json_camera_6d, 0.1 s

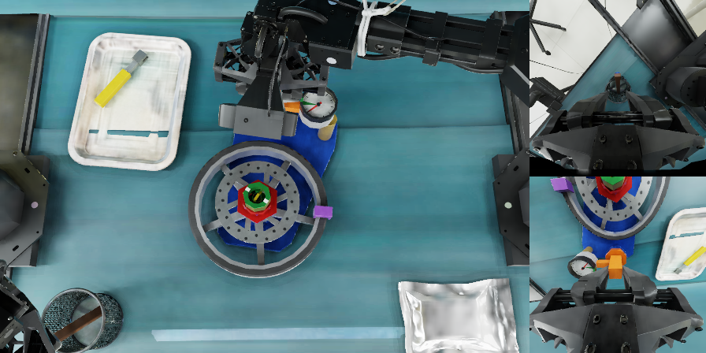R 10 -122 702, 0 27 96, -99 -15 5, 26. L -288 196 559, -19 46 87, -70 -68 20, 37. Camera 775, -1 -28 -96
{"right": {"position": [0.010, -0.122, 0.702], "rotation": [-0.156, 0.951, -0.267, -0.988, -0.150, 0.046], "gripper": 0.026}, "left": {"position": [-0.288, 0.196, 0.559], "rotation": [-0.685, 0.573, -0.451, -0.704, -0.681, 0.204], "gripper": 0.037}}

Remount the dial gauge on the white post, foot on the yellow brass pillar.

{"right": {"position": [0.009, -0.120, 0.710], "rotation": [-0.155, 0.953, -0.261, -0.988, -0.146, 0.054], "gripper": 0.000}, "left": {"position": [-0.288, 0.196, 0.559], "rotation": [-0.685, 0.573, -0.451, -0.704, -0.680, 0.205], "gripper": 0.038}}
